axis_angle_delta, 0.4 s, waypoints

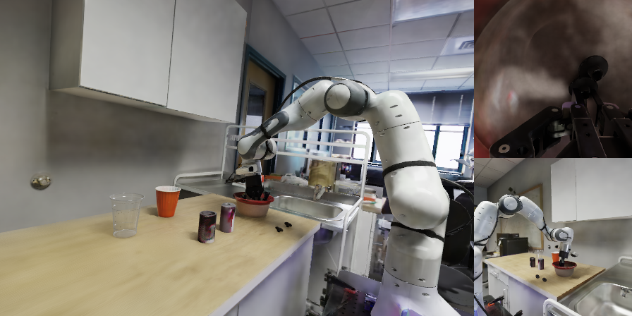R 531 -157 174, -29 6 -96, -71 -68 17, 13. Camera 85 741 464, 54 -84 -6, -83 -54 9

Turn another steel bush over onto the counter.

position: 0.1 -0.4 0.1; rotation: 0.63 0.40 -0.66 0.4; gripper: 0.0
